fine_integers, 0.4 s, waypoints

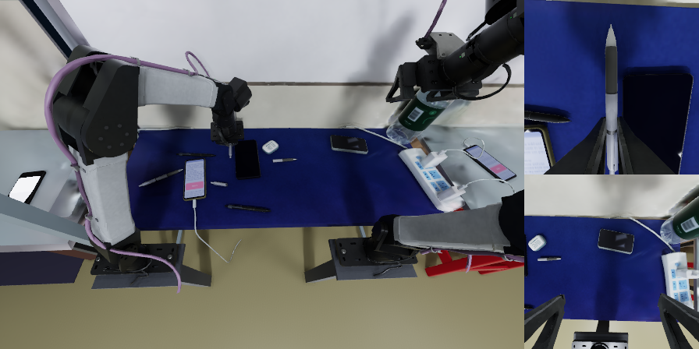R 274 -350 303, 45 2 -90, 3 -100 -1, 90. L 371 92 49, 24 3 -97, 7 -100 -2, 10. Camera -87 -1 563, 53 -3 -85, -3 -100 1
27436,-34986,30252,-30426,-351,-7148,8960,37135,9164,4920,-30922,-1065,-3785,997

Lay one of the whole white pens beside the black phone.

27434,-34982,30256,-30424,-353,-7149,8960,37463,9167,2839,-30951,-1042,-3747,0
